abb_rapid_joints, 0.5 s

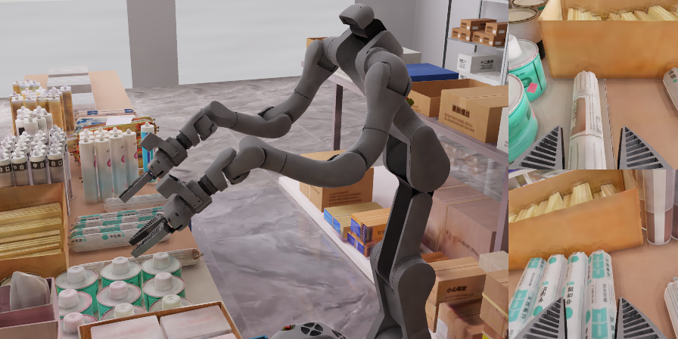R joints -23 -5 -18 -87 51 -49 -37, 778 -50 92, 79 18 -59, 1 -96 -28, 55. L joints 24 21 9 -90 -33 59 13, 783 268 75, 79 -3 -61, -3 -100 0, 60. Base. Camera 913 1753 825, -28 -90 -34, -96 30 0
T_ROB_R: MoveAbsJ [-22.5,-4.6,-17.9,-87.4,51.5,-49.2,-36.6], vmax, fine, tool0;
T_ROB_R: g_MoveTo 55.0;
T_ROB_L: MoveAbsJ [24.3,20.9,9.1,-90.0,-33.4,59.3,13.3], vmax, fine, tool0;
T_ROB_L: g_MoveTo 59.5;
Set_base [0.0,0.0,0.0];

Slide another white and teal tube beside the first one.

T_ROB_R: MoveAbsJ [-22.3,-4.5,-17.8,-87.4,51.5,-49.6,-36.7], vmax, fine, tool0;
T_ROB_L: MoveAbsJ [25.6,21.0,8.4,-91.7,-33.4,58.9,12.0], vmax, fine, tool0;
T_ROB_L: g_MoveTo 61.4;
